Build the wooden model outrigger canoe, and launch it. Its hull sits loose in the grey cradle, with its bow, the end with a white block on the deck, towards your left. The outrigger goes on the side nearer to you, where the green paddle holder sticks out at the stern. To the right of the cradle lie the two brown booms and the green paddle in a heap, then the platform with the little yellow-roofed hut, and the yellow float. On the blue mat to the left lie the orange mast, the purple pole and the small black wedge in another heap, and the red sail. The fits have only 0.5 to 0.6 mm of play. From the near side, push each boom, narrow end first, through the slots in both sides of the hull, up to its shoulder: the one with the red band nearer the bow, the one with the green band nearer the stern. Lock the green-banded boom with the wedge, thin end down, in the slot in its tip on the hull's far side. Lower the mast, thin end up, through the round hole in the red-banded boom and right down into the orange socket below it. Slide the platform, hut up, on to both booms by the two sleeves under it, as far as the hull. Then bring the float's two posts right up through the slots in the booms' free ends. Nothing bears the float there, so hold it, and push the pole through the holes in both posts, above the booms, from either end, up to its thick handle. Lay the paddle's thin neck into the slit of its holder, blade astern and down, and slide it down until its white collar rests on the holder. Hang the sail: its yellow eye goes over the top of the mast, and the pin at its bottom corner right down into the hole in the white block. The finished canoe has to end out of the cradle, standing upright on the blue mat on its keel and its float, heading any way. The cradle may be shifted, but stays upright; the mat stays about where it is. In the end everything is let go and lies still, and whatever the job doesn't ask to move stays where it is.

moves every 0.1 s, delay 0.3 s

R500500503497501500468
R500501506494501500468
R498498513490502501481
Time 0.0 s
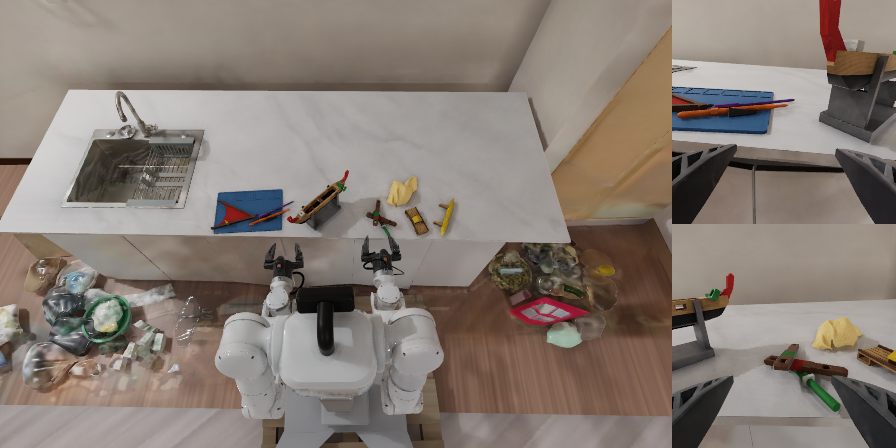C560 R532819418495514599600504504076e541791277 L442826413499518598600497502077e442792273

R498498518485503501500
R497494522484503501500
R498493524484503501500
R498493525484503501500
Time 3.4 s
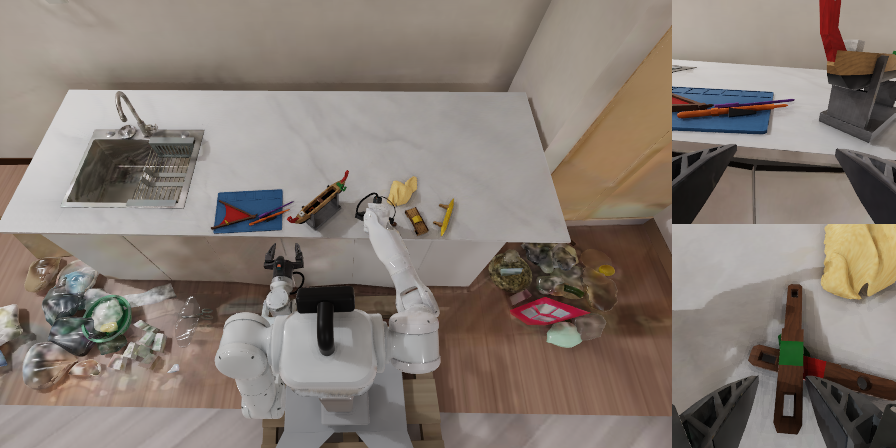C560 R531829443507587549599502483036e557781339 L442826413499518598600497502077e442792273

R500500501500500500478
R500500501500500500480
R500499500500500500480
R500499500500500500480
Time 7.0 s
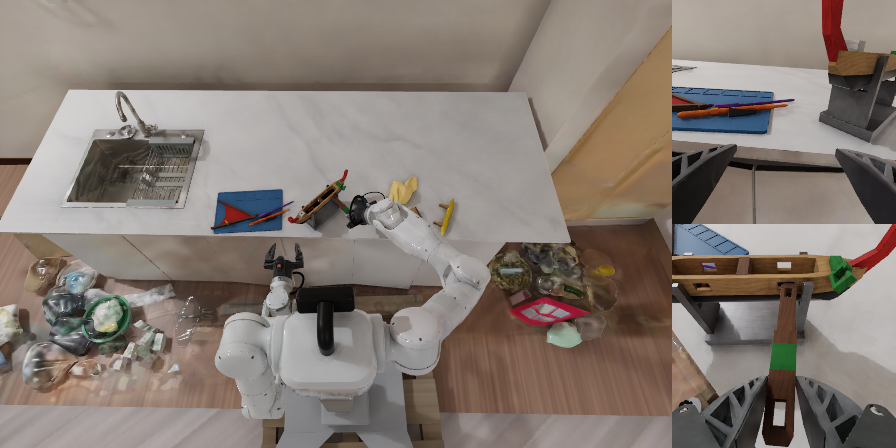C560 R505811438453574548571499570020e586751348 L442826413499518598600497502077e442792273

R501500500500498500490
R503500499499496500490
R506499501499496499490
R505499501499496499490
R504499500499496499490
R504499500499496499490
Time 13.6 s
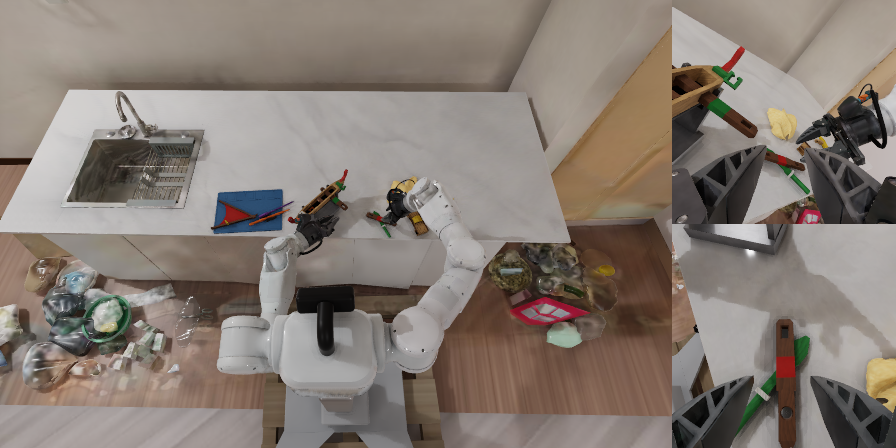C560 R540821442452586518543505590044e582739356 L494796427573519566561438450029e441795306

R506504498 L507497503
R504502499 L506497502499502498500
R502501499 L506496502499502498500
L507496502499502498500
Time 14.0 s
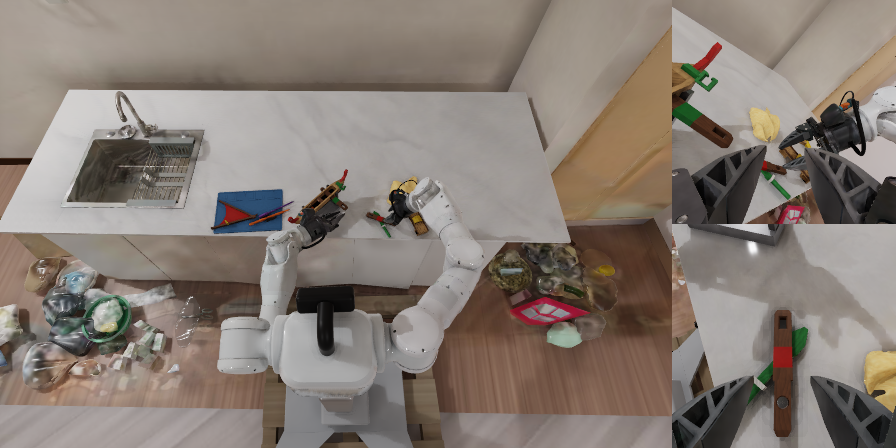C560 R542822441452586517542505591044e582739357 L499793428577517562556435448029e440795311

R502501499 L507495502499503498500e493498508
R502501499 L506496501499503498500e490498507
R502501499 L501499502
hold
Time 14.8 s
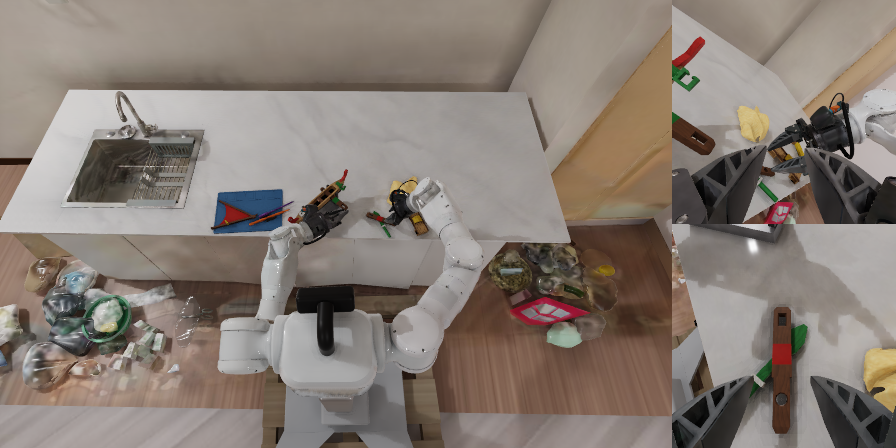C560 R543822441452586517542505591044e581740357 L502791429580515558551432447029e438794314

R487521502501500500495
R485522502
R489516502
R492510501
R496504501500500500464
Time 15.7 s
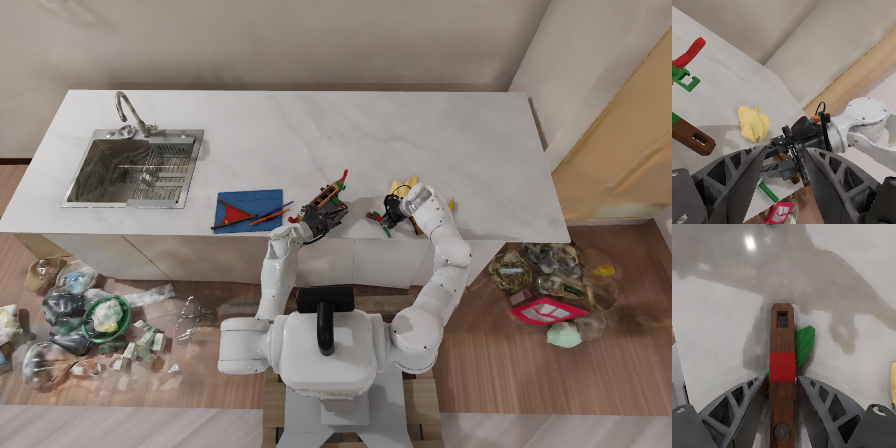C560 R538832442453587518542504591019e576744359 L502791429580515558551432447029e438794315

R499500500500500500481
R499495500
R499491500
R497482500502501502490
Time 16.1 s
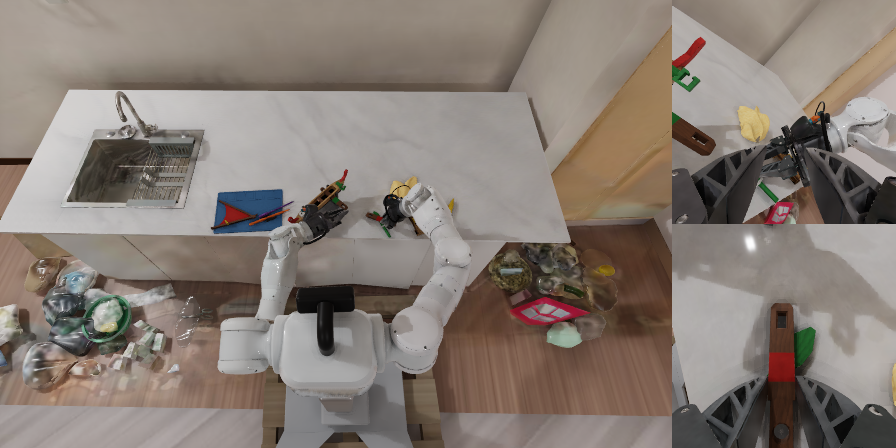C560 R538832443453587518542503591019e576744359 L502791429580515558551432447029e438794315

R495475499504502504490
R488472496507504509490
R483474494510505512490
R480478489511506513490
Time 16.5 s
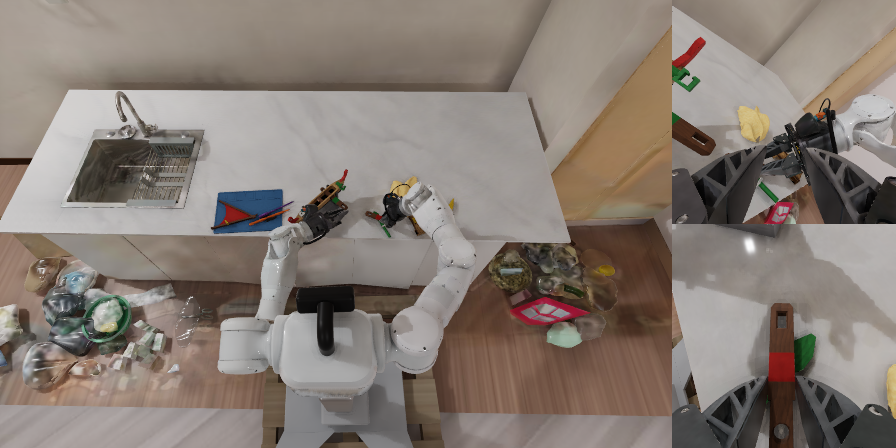C560 R536826442452585521543503590019e581742356 L502791429580515558551432447029e438794315

R479479487511506514490
R478479486511506515490
R479480487511506514490
R479480487511506514490
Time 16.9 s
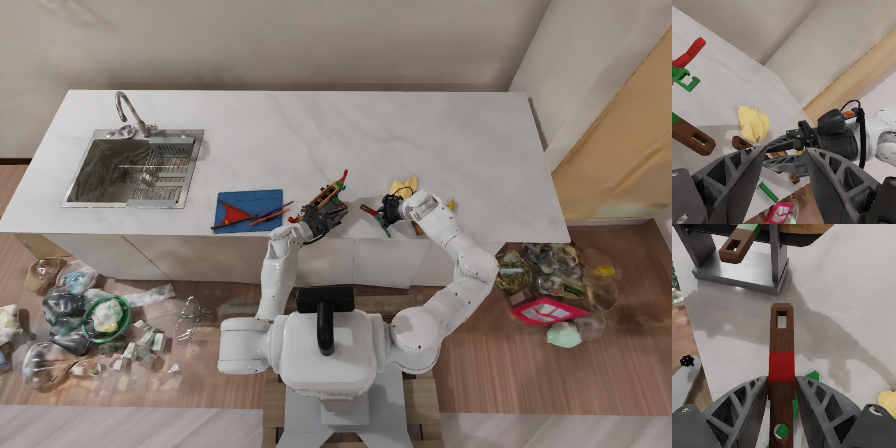C560 R528815440439570538551497586019e592742347 L502791429580515558551432447029e438794315

R479479487511506514490e511511477
R479480487511506514490e508512479
R478481487511506514490
R478483486510505514490
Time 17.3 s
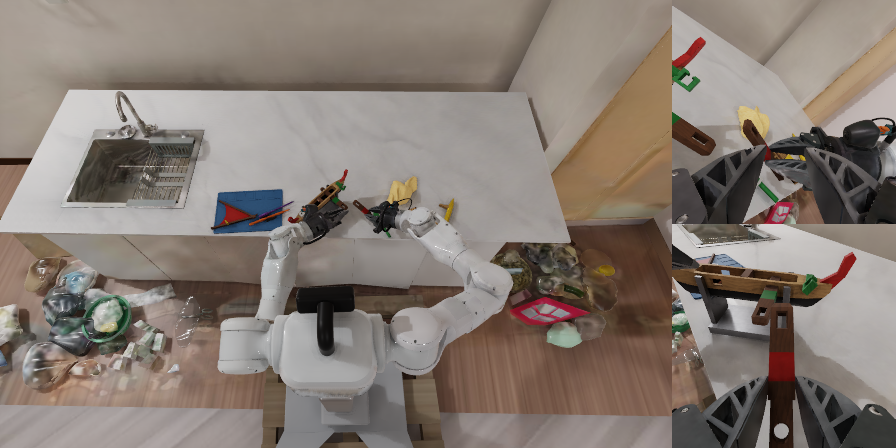C560 R519805437432548554560494580019e598744337 L502791429580515558551432447029e438794315

R479482487510505513490
R485488491507504510490
R489492493504502507490
R494496497502501503490
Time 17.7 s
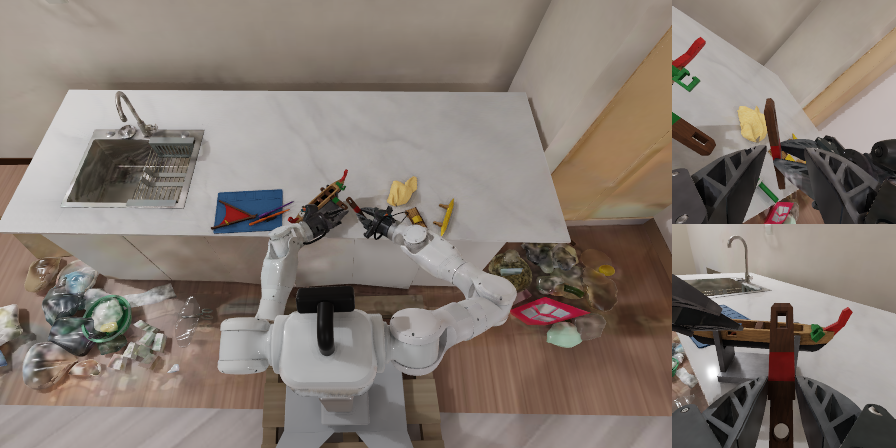C560 R511797432430524567568494573019e600748332 L502791429580515558551432447029e438794315

R496498498
R499499499
hold
hold
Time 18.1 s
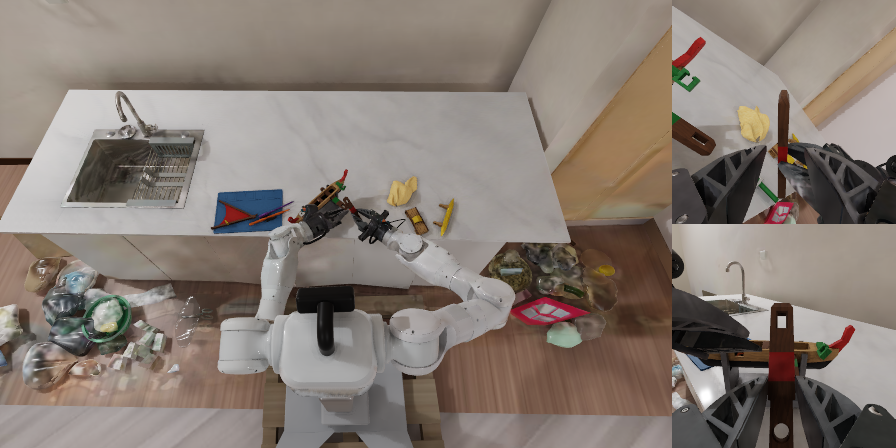C560 R509795431430518569569496572019e600749331 L502791429580515558551432447029e438794315

hold
L505501503
L509502507
L513503509500499500500
L514503510
L512502507e499497509
L508500505e496498507
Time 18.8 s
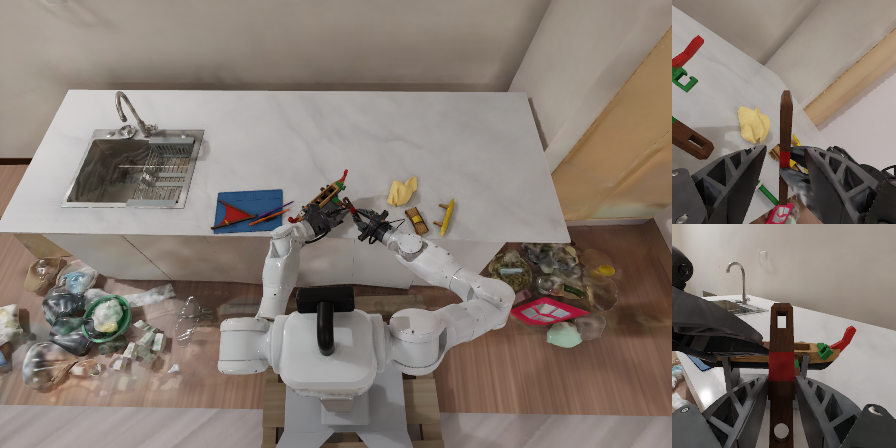C560 R508795431429518569569496572019e600749331 L504792432580515559551432448029e439793317

L503501502500501501471
L501500500500500500471
L500500499500500500484
L500500500500500500493
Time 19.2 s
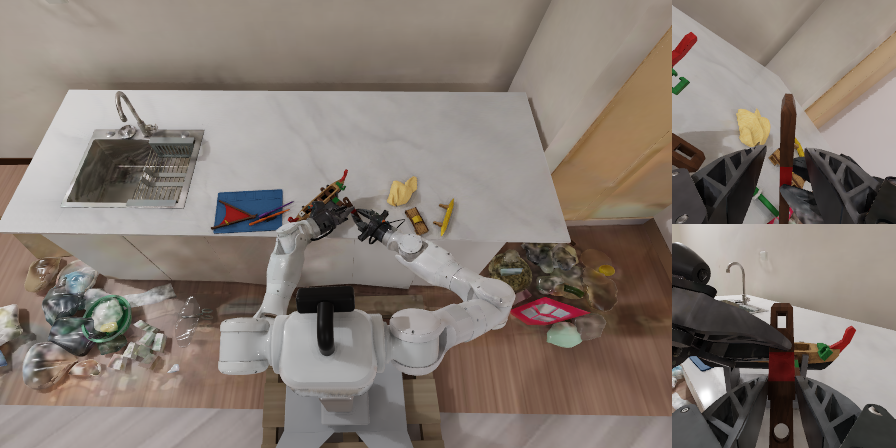C560 R508795431430518569569496572019e600749331 L507792434580515559551432448016e439792319

L500500500500500500493
L500500500500500500493
R500500500500500500514
R500500500500500500513
R500500500500500500511
hold
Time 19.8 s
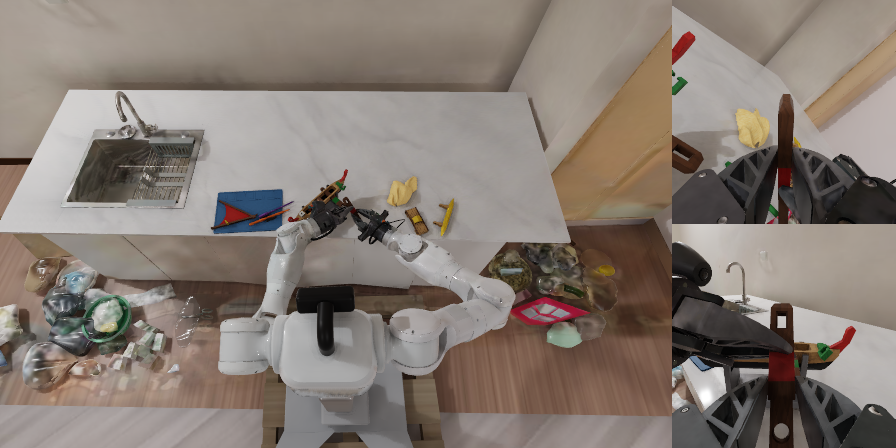C560 R508795431430518569569496572020e600749331 L507792434580515559551432448008e439792319

hold
hold
hold
R503499497
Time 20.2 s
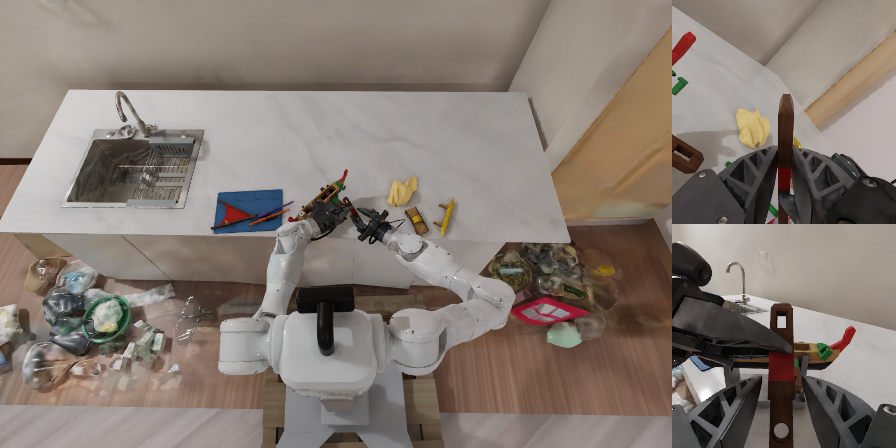C560 R508795431430518569569496572031e600749330 L507792434580515559551432448008e439792319

R506498494
R512498488
R515497484
R514498486499500500519 L499501499503500502492
R510499489499500500519 L498502499505500503492
R505500494500500500510 L497504498509500506492
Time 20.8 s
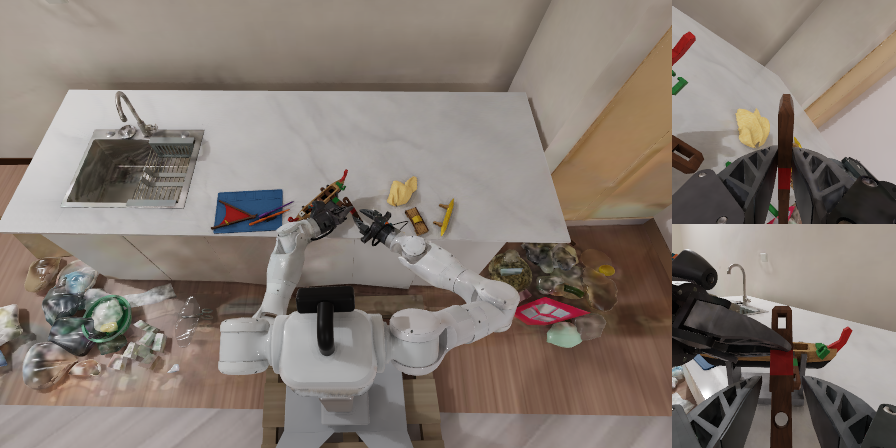C560 R512793427430517569569496572031e602747328 L507792434580515559551432448008e439792319

R501501498 L496505498513499509492e480500496
R500502499 L495506496515499511492e478500495
L495508495516500512492
L496507495516500511492
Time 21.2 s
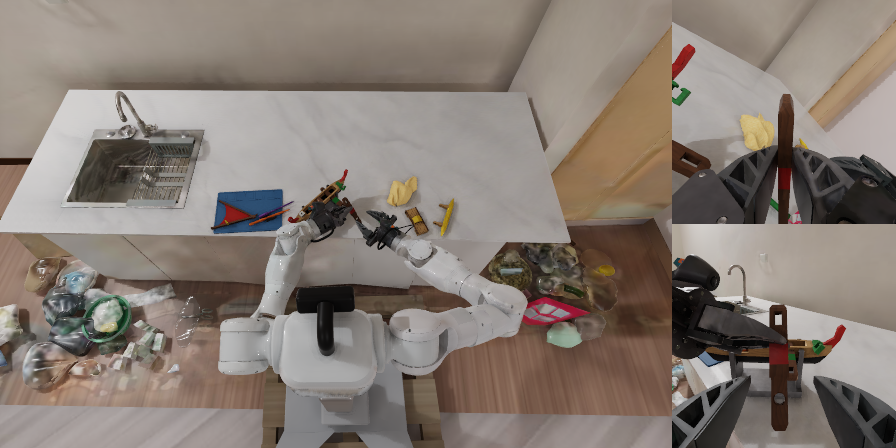C560 R515793424430517569569496572049e604745325 L506793434578513562557444440008e435792318

L496507496515499511492
L496506495515499512492
L495506496515499512492
L495507496514499512492
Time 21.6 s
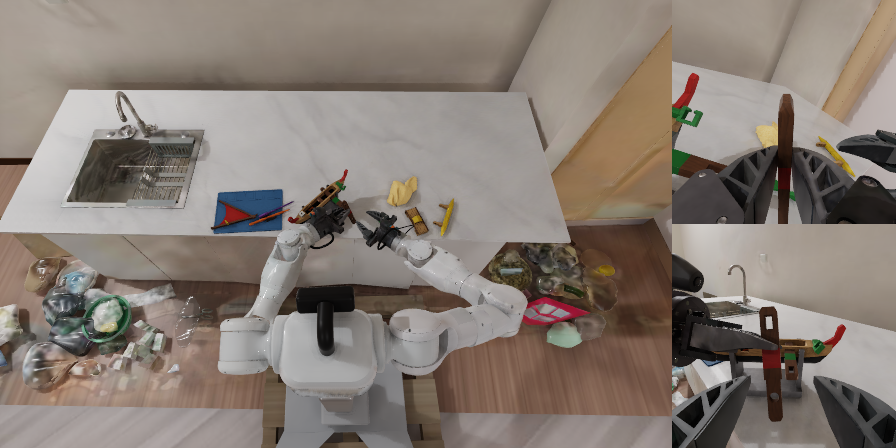C560 R515793424430517569569496572049e604745325 L504795433575512566566470431008e428792316

L496507496514499512492
L496506496514499512492
L495506496514499512492
L495506496514499512492
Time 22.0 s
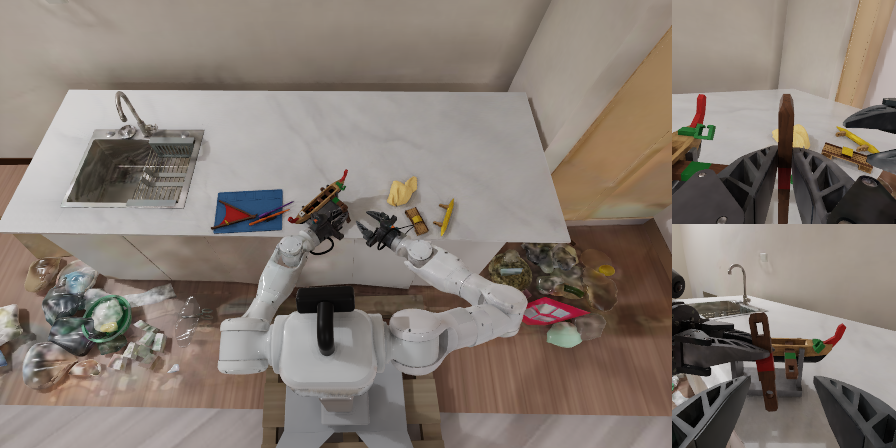C560 R515793424430518569569496572049e604745325 L501797433571510570570497429008e424792314

L495507496514498513492
L495507496514498513492
L496506496513499513493
L496506496513498513492
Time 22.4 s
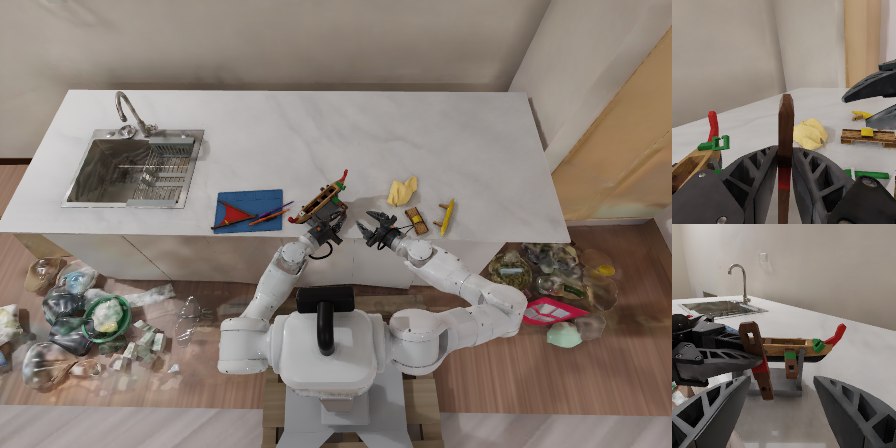C560 R515793424430518569569496572049e604745325 L499799432567509574570525433008e420791312

L496505496514498513492
L496506496513499513493
L495507497512498513492
L494507497512498514492
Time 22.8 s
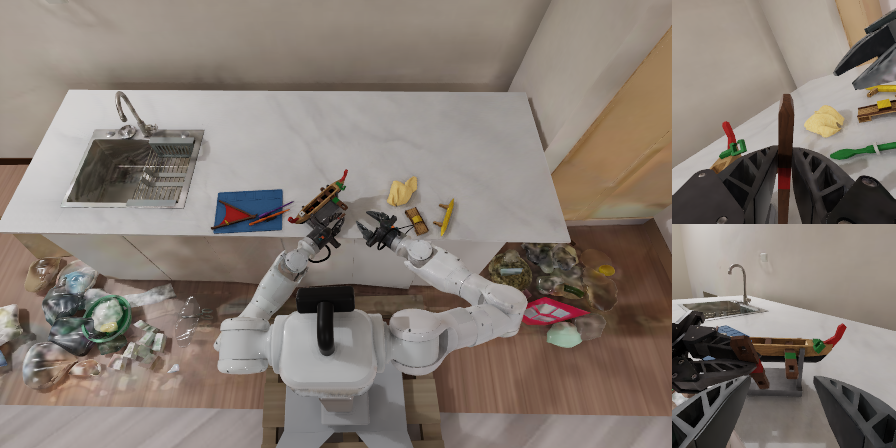C560 R515793424430518569569496572049e604745325 L497801431563507577564551443008e417790311

L495507496512498514493
L495506496512498514492
L496507496512498514493
L495508496512497514493
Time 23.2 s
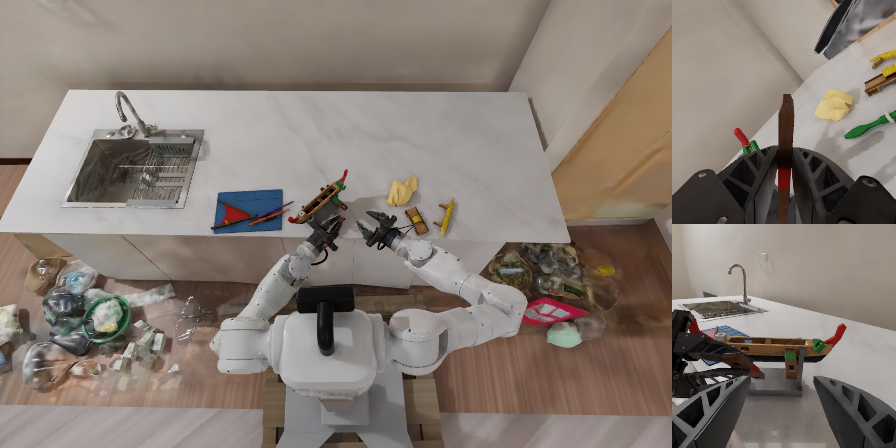C560 R515793424430518569569496572049e604745325 L494802430559505580553573456008e414789311

L495508496511497514493
L495508496511497515493
L494507497511497515493
L495507497510498514493
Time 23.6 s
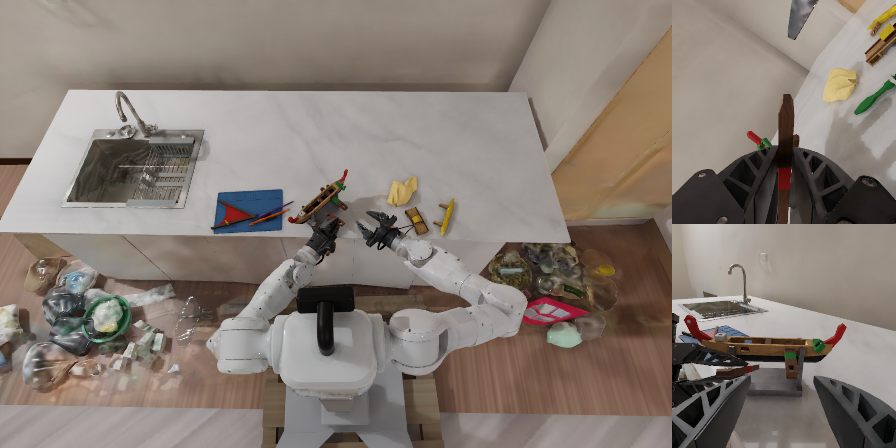C560 R515793424430518569569496572049e604745325 L492805429555503583537589472008e412789310

L495506498510498514493
L497503498507498509493
L497503498507498509493e501501498
L496504498509497513493
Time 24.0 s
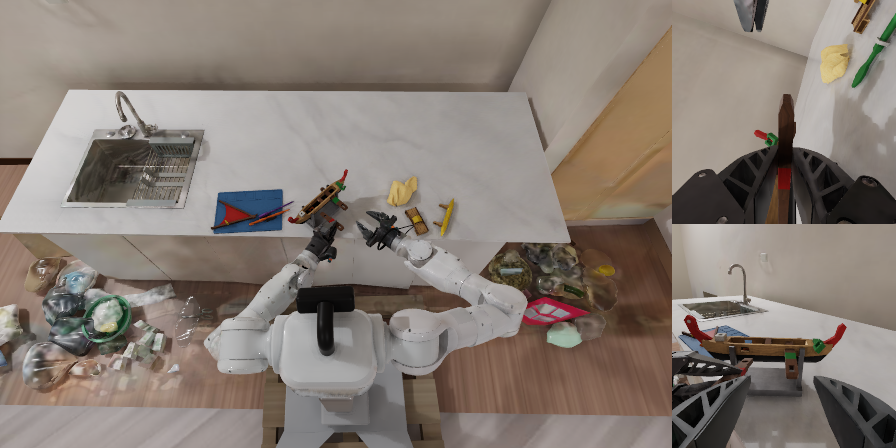C560 R515793424430518569569496572049e604745325 L490807428551502586517598488008e411788310

L496506498506498510493
L499504497504499506493
L498502499502499503493
hold
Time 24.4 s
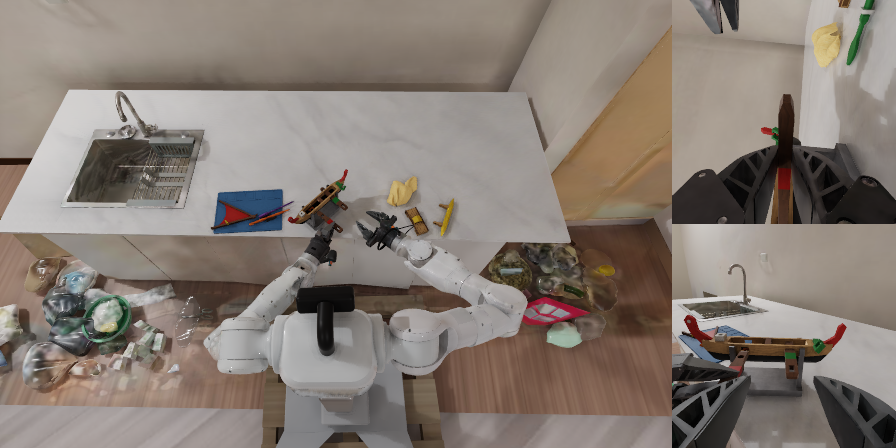C560 R515793424430518569569496572049e604745325 L489808427548501588503600498008e410788310

hold
hold
L498500502500500501492
L496499504499500502492
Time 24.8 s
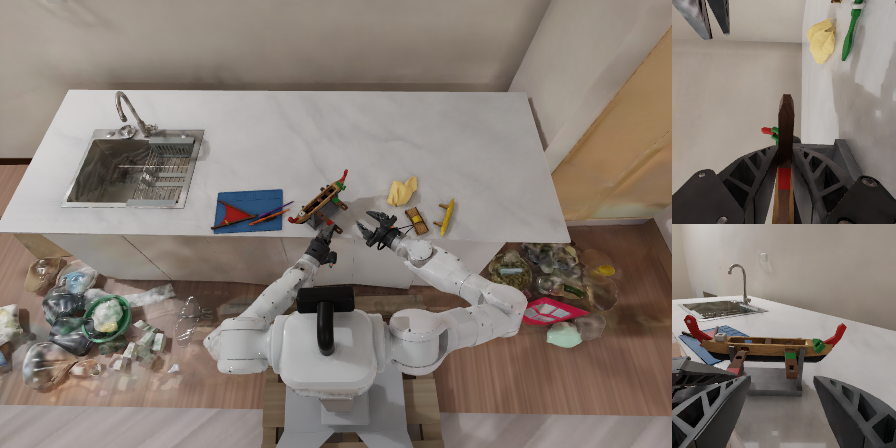C560 R515793424430518569569496572049e604745325 L489809427547500588500600500008e410788310

L494499506
L494497506
L494498506
L494499506
L493499506
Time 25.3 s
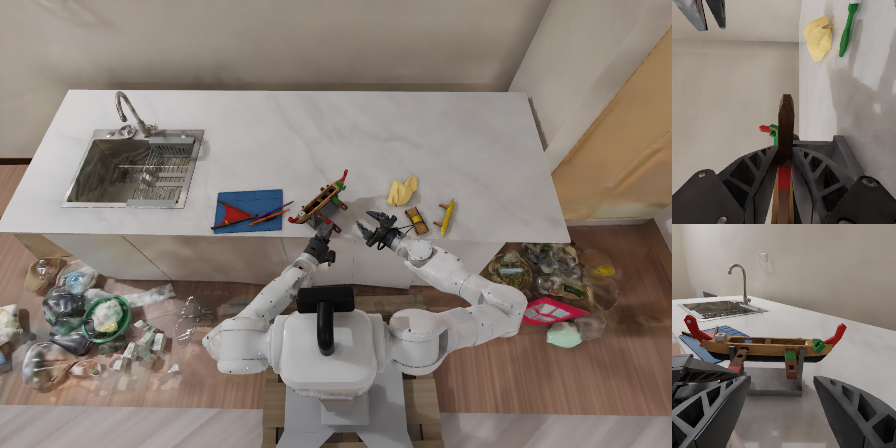C560 R515793424430518569569496572049e604745325 L487809429547502588498600498008e409787311

L493499506
L493499507
L492499507
L493499507
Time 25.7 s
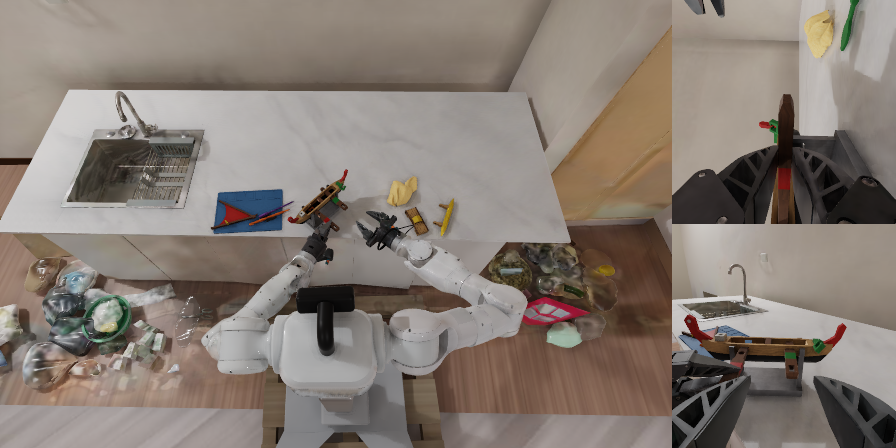C560 R515793424430518569569496572049e604745325 L485809430547502588499600498008e409787311

L493499507
L493499506
L493499506
L493499506
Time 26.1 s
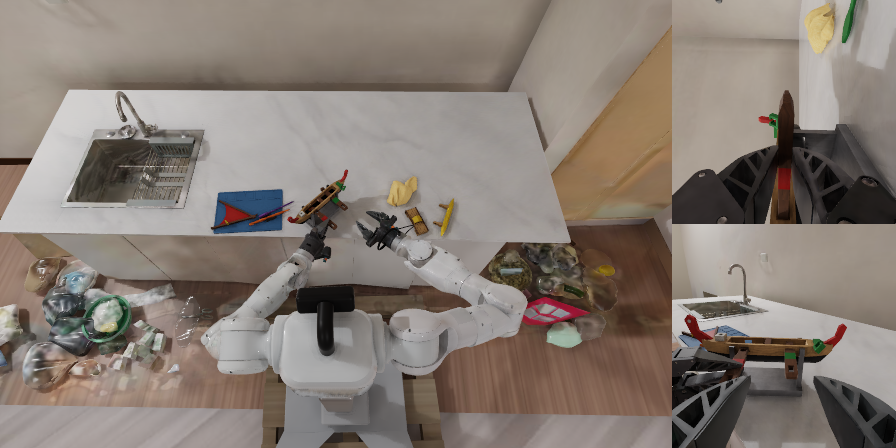C560 R515793424430518569569496572049e604745325 L483809433547502588498600498008e408786312

L493499507
L493499507
L493499507
L493499506
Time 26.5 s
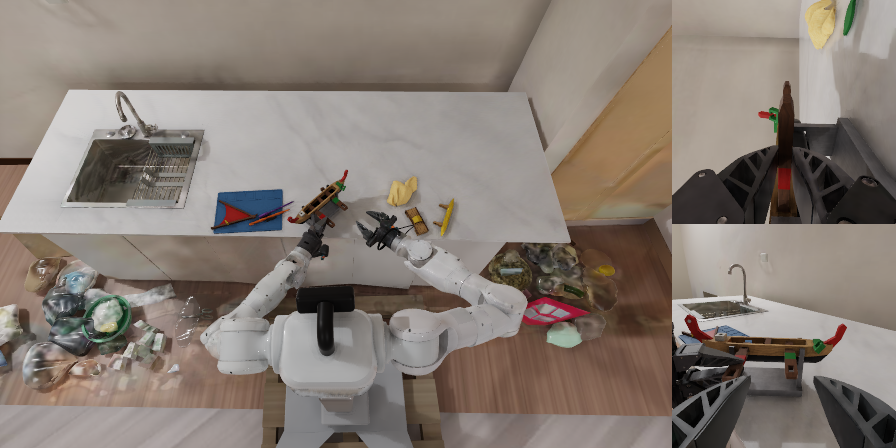C560 R515793424430518569569496572049e604745325 L481809435547502588498600498008e408786313

L493499506
L495499504
L497500503
L498500502
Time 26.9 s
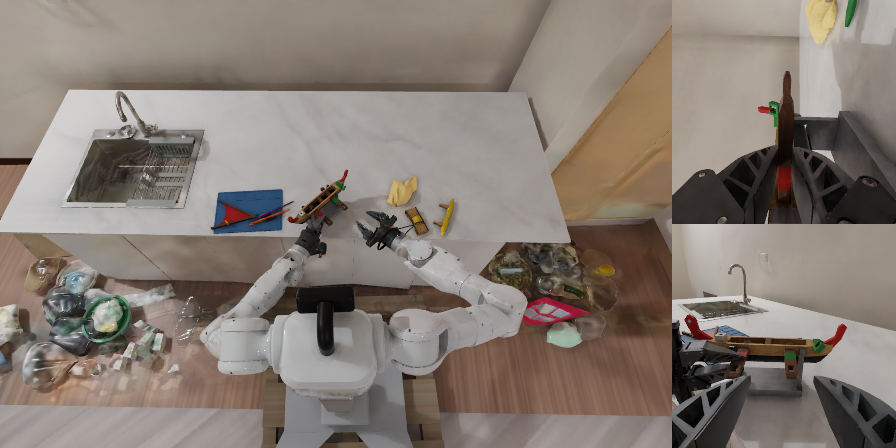C560 R515793424430518569569496572049e604745325 L479809437547502588498600498008e408786314

hold
hold
hold
R503504500497501498496 L499499500500500500515
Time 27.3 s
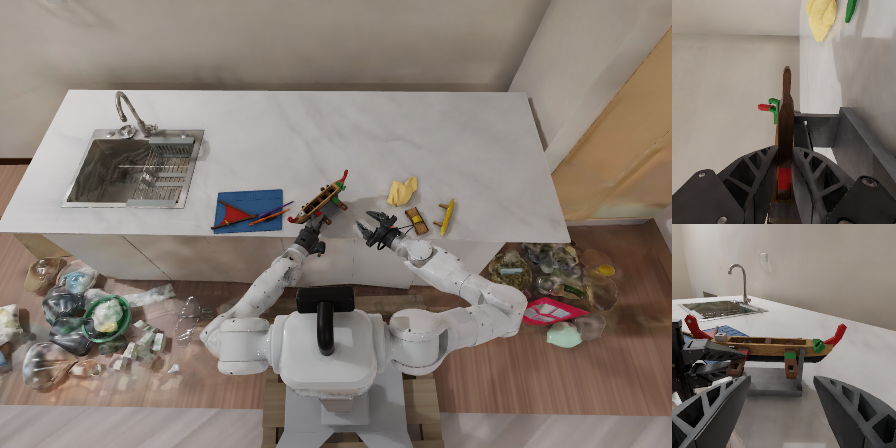C560 R515793424430518569569496572049e605744325 L478809437547502588498600499008e407785315

R507508500495503497500 L499499500500500500515
R516515501492506495500 L497499496500500500512
R522522500488508493500 L496500490
R525525500486509491500 L491500481499500499500
R526524501486509491500 L487498476498500498500
R526524501486509491500 L490491483493500496528
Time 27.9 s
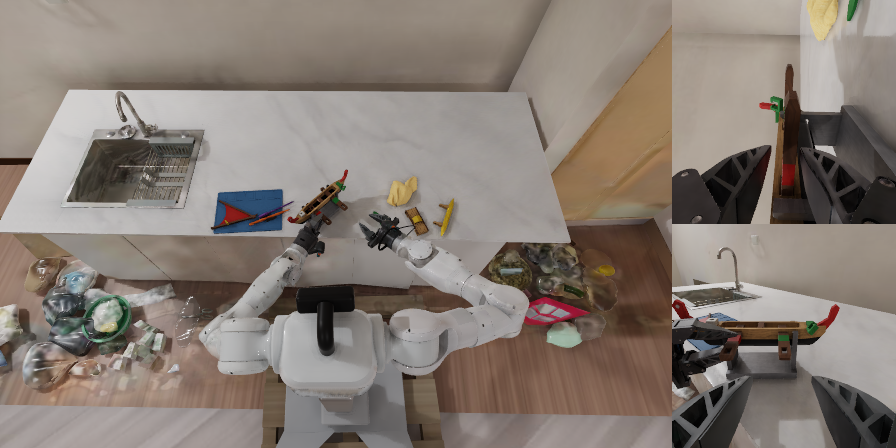C560 R521800424437531571574499567046e605743324 L477808436547502588498600499022e406785313

R526525501486509491500 L495484492489499494528
R525524501487509492500 L499474501487499492516
R525525501487509492500 L501472505485499491500
R524524501487509492500 L501468508486498491500
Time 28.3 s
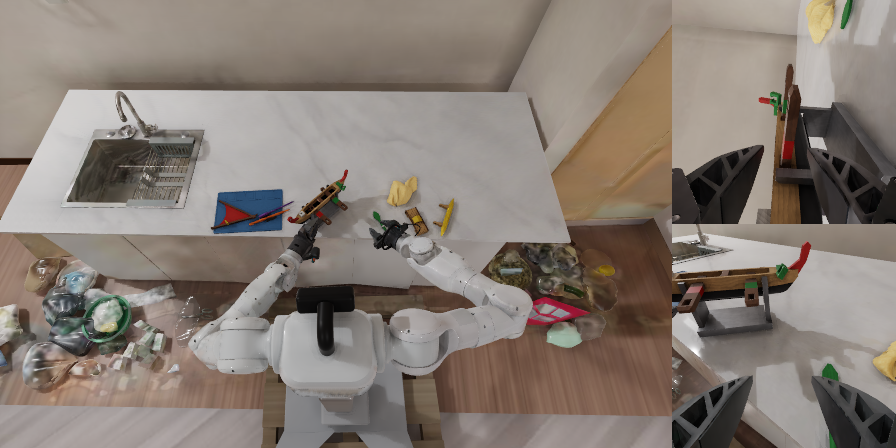C560 R531812424452554569582502557046e606742324 L473806430546508588504599489047e401783308

R523523502487508492500 L501467509486498491500
R516516502490506494500 L501472509485499490500
R511509503494504496500 L501475510486499490500
R505503503498502498500 L501482510486498491500
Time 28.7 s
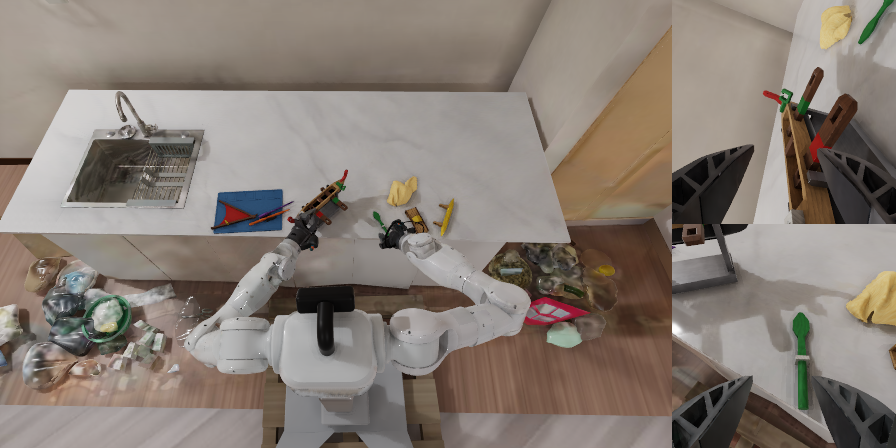C560 R542823424468572561589501545046e605742326 L472797433545523586518592466049e399781310

R502500502e499505499 L501487510485498491500
L502489510485498490500
L500490511485498490500
L500491510484498491500
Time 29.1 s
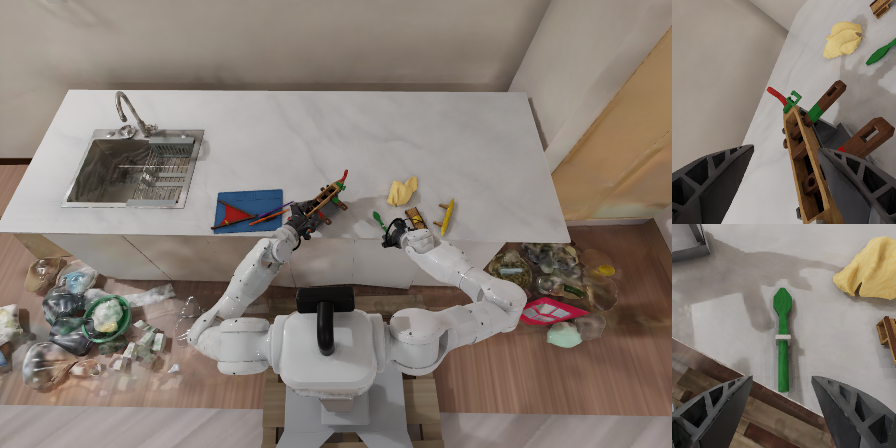C560 R545825425473576559591499542046e604743327 L472791436548536580532578446049e401781317

L499491511485498491500
L501490511485498490500
L500492511484497491500
L500490511485498491500
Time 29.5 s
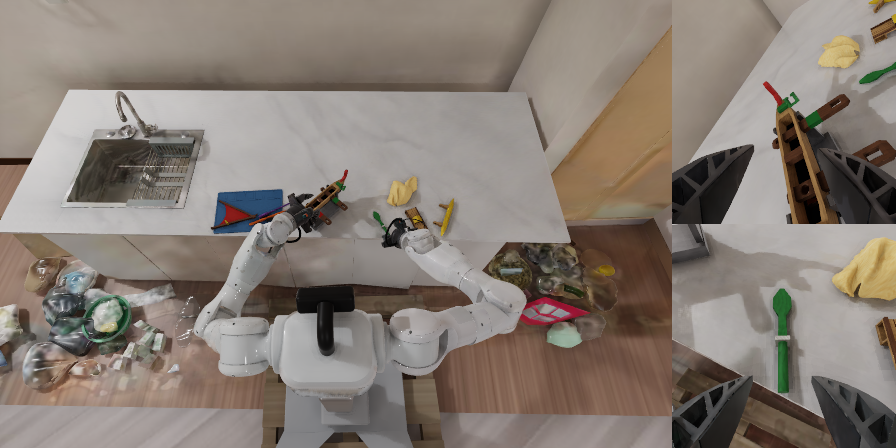C560 R545825424473576559591500542046e604744327 L472789440552546572543558431049e404780325

L501490511485498490500
L500492510485498491500
L500492509486498492500
L500494507490498495500
